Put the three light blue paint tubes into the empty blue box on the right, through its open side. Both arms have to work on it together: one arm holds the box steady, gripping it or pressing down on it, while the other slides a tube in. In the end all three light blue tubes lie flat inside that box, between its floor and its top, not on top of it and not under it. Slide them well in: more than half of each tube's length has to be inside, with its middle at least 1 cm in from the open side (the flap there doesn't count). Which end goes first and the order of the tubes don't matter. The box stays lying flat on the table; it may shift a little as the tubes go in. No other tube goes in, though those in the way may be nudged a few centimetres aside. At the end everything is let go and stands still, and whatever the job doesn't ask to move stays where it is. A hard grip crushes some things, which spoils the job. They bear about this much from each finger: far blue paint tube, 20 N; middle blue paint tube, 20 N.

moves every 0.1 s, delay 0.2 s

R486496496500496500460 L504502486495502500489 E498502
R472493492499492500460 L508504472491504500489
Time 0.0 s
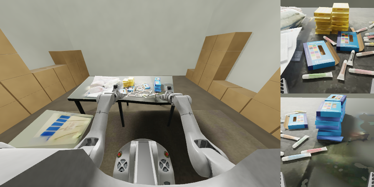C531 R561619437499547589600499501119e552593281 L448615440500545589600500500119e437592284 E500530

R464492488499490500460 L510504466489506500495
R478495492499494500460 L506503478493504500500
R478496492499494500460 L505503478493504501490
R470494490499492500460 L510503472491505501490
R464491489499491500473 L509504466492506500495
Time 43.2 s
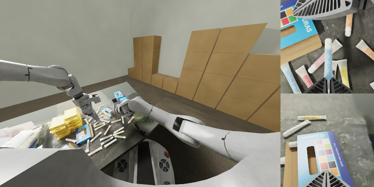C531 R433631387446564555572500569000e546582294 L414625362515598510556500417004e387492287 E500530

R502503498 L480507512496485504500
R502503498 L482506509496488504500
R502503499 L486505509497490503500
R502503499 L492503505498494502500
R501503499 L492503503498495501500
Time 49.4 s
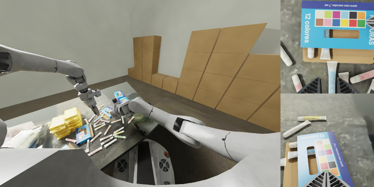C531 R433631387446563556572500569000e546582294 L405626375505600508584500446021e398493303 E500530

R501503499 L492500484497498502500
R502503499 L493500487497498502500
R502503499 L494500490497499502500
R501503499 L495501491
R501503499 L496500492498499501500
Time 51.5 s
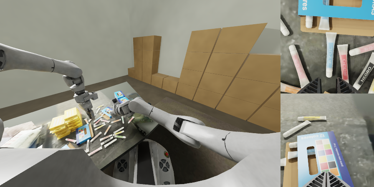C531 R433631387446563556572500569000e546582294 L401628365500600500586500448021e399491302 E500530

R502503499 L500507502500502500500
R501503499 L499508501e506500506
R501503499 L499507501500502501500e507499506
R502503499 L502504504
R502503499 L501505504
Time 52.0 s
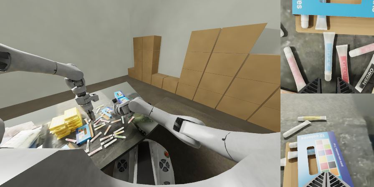C531 R433631387446563556572500569000e546582294 L401632365500600499584500446021e400492304 E500530

R501503499 L500507501
R501503499 L500506501
R502503499 L501506502
R502503499 L501507502
R501502499 L500508501
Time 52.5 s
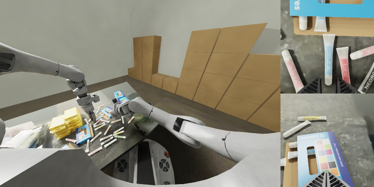C531 R433631387446563556572500569000e546582294 L401634366500600500584500445021e401493305 E500530

R501503499 L500507501
R502503499 L500504502
R502503499 L501501502
R501503499
R501503499
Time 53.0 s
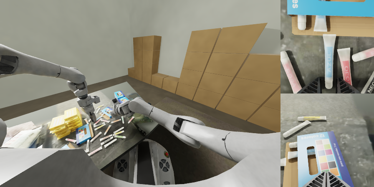C531 R433631387446563556572500569000e546582294 L401636366500600500584500445021e401495306 E500530

R502503499
R502503499
R501503499
R501503499
R502503499
R502503499 L500500500500501500485
R501503499 L500500500500501500485
R501503499 L500500500500501500494
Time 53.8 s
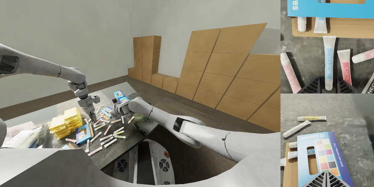C531 R433631387446563556572500569000e546582294 L401636366500600500584500445012e401495306 E500530

R502503499
R502503499
R501503499
R501503499
R502503499
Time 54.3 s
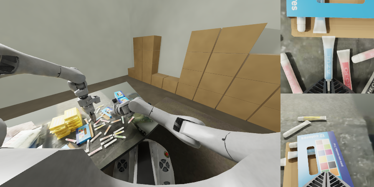C531 R433631387446563556572500569000e546582294 L401636366500600500583500444004e402494307 E500530

R502503499 L502485501498500501500
R501503499 L504470502497500502500
R501503499 L505475505496500504500
R502503499 L506489506496501504500
R502503499 L507499503495501503500
R501503499 L507500501495500502500
R501503499 L505500502495500503500
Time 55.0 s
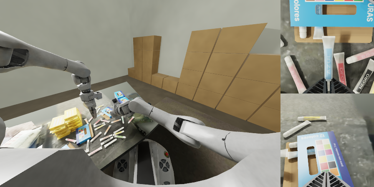C531 R433631387446563556572500569000e546582294 L405628368495600494582500443004e409491311 E500530

R502503499 L505500502496500503500
R502503499 L504500501497500503500
R501503499 Le515499507
R501503499 Le510498504
R502503499 L502498503
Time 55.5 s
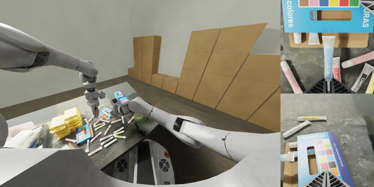C531 R433631387446563556572500569000e546582294 L406629368491599487582500443004e417492316 E500530

R502503499 L502499502
R501503499
R501503499
R502503499
R502503499
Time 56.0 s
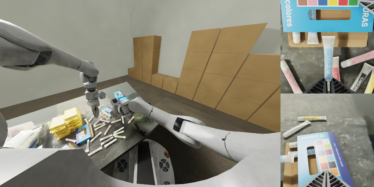C531 R433631387446563556572500569000e546582294 L407628368491599488582500443004e419492317 E500530

R501503499
R501503499
R502503499
R502503499 L500505500
R501503499 L500509500499501500500
R501503499 L501512499
R502503499 L501513499
R502503499 L501509502
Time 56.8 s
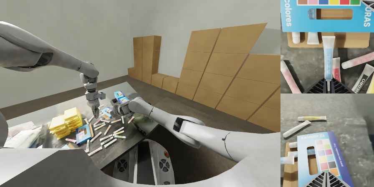C531 R433631387446563556572500569000e546582294 L407631368491599487582500443004e420494318 E500530

R501503499 L503505505
R501503499 L511502513
R502503499 L515502519501500499500e523509511
R502503499 L512502515
R501503499 L511503513502501498500
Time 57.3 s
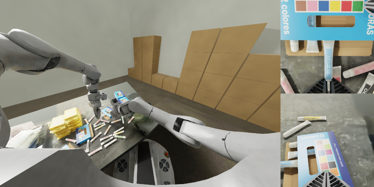C531 R433631387446563556572500569000e546582294 L409633373491599488582500443004e423497320 E500530

R501503499 L512504512504501497500
R502503499 L511505511504500496500
R502503499 L505503505502500498500
R501503499 L505502505502500498500
R501503499 L506502506
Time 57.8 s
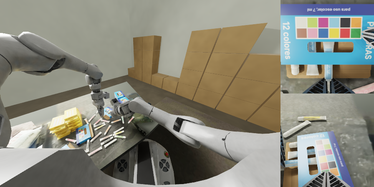C531 R433631387446563556572500569000e546582294 L413634378495600493582500443004e426498321 E500530

R502503499 L506502506502500498500
R502503499 L506502505
R501503499 L506502505501501498500
R501503499 L506502506502501498500
R502503499 L505502504
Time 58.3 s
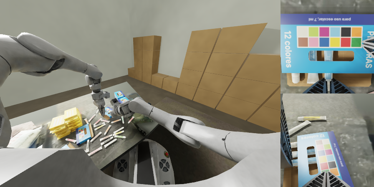C531 R433631387446563556572500569000e546582294 L415635381497600496582500443004e425498321 E500530

R502503499 L503501501
R501503499 L503500500
R501503499 L502501500
R502503499 L502501500
R502503499 L502500500
R501503499
R501503499
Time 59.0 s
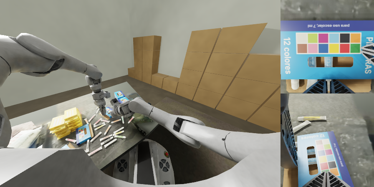C531 R433631387446563556572500569000e546582294 L416635382498600497582500443004e425498321 E500530

R502503499
R502503499
R501503499 L500500500500500500519
R501503499 L500500500500500500519
R502503499 L500500500500500500512
R502503499
R501503499
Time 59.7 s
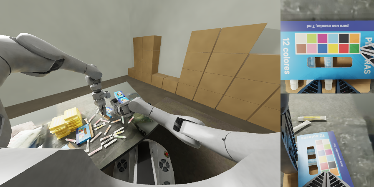C531 R433631387446563556572500569000e546582294 L416635382498600497582500443021e424498321 E500530

R501503499
R502503499
R502503499 L499485499
R501503499 L498471497
R501503499 L496472497
R503488497 L491467491502499500500
R505474495501500500500 L487460484503499499500
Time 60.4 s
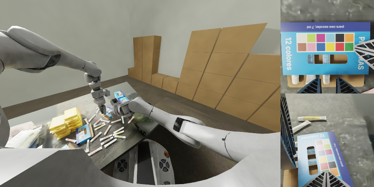C531 R433631387446563556572500569000e546582294 L416628382499600498582500442022e422493318 E500530

R505472495 L490470490
R505482494 L495487498
R505488495501500501500 L496498499
R504490496 L496500498
R504492497 L496500499
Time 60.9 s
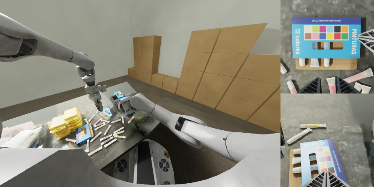C531 R435621384446562557572499570000e547582294 L414618378501600500582500443022e416485312 E500530

R503493497 L496500499
R502493497500500501500 L497500499
R503493497 L498500500
R503493498501500501500
R502496499
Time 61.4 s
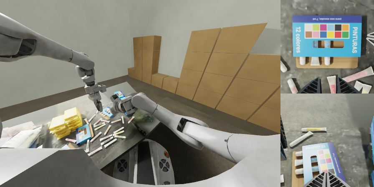C531 R437618383445561557572499569000e549583293 L413618378500600500582500443022e416485312 E500530

R502498500
hold
hold
hold
hold
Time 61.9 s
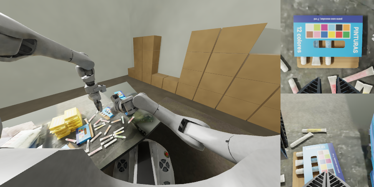C531 R437617383445561558572499570000e550583293 L413618378500600500582500443022e416485312 E500530

hold
hold
hold
hold
hold
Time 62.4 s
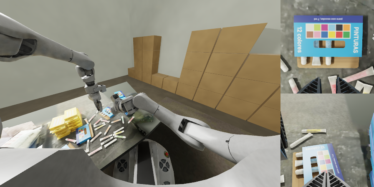C531 R437617383445560558572499569000e550583293 L413618378500600500582500443022e416485312 E500530

hold
hold
hold
hold
hold
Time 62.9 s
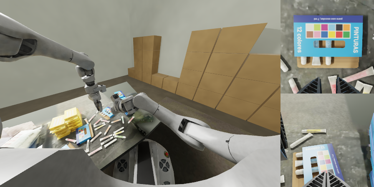C531 R437617383445560558572499569000e550583293 L413618378500600500582500443022e416485312 E500530

done
